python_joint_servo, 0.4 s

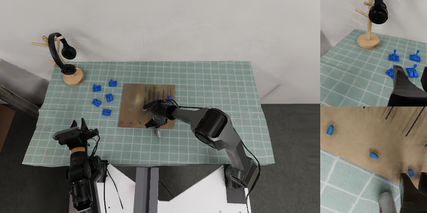R joints 56 123 -78 0 45 26, 228 28 23, 0 0 -100, 49 -87 0, 15. L joints 17 1 -1 1 21 0, 169 355 206, 90 31 -31, 32 -95 -2, 26. Camera -39 16 910, 38 1 -92, 3 -100 0
right.servo_j([0.979, 2.150, -1.355, 0.002, 0.792, 0.450])
right.gripper.move(0.015)
left.servo_j([0.304, 0.015, -0.015, 0.011, 0.360, -0.007])
left.gripper.move(0.026)

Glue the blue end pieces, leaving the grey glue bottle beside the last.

right.servo_j([0.971, 2.089, -1.353, 0.012, 0.851, 0.439])
